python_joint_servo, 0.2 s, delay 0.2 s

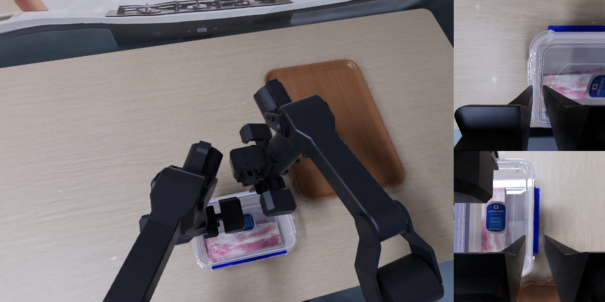R joints 8 115 101 -74 -21 -81, 378 -105 109, -3 36 -93, 100 -1 -4, 23. L joints -31 112 93 -72 1 -29, 312 29 83, -2 -1 -100, -3 -100 1, 12. Camera 153 8 779, 42 -11 -90, -24 -97 1
right.servo_j([0.143, 2.015, 1.761, -1.293, -0.372, -1.405])
right.gripper.move(0.023)
left.servo_j([-0.544, 1.963, 1.625, -1.250, 0.015, -0.510])
left.gripper.move(0.012)

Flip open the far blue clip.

right.servo_j([0.212, 1.557, 1.182, -1.153, -0.367, -1.334])
right.gripper.move(0.024)
left.servo_j([-0.542, 1.968, 1.623, -1.252, 0.015, -0.507])
left.gripper.move(0.000)
